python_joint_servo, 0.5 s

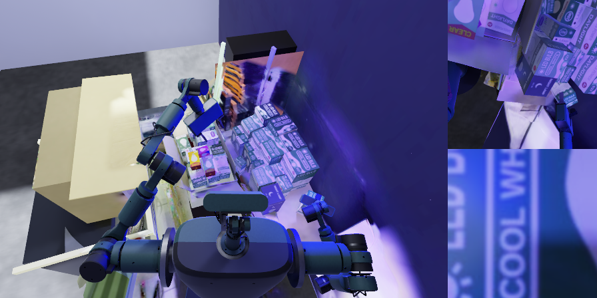R joints 107 -83 68 116 -11 -101 -133, 328 -455 140, 38 -20 -90, -46 -89 0, 79. L joints -60 124 -87 38 -47 88 -62, 518 70 505, -3 -36 -93, 61 -74 27, 86. Camera -125 41 1369, 54 -2 -84, 1 -100 2
right.servo_j([1.862, -1.451, 1.183, 2.020, -0.191, -1.769, -2.321])
right.gripper.move(0.079)
left.servo_j([-1.052, 2.162, -1.516, 0.670, -0.817, 1.538, -1.083])
left.gripper.move(0.086)

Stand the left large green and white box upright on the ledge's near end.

right.servo_j([1.854, -1.452, 1.182, 2.002, -0.196, -1.750, -2.316])
right.gripper.move(0.071)
left.gripper.move(0.085)
